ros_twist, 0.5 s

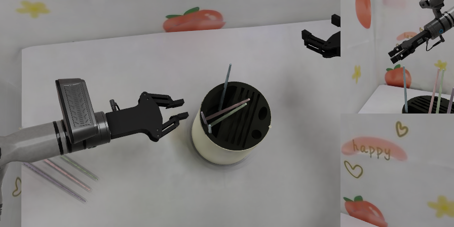R 430 -326 260, 79 21 -58, 27 -96 1, 62. L 334 -17 257, 7 -96 -27, -99 -9 5, 19. Camera 183 34 902, 22 -5 -97, -22 -98 0

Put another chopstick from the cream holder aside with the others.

right_twist: {linear: {x: 0.000, y: 0.000, z: 0.000}, angular: {x: 0.00, y: 0.00, z: 0.00}}
right_gripper: {position: 0.062}
left_twist: {linear: {x: 0.084, y: -0.145, z: -0.037}, angular: {x: -0.17, y: 0.09, z: 0.08}}
left_gripper: {position: 0.020}
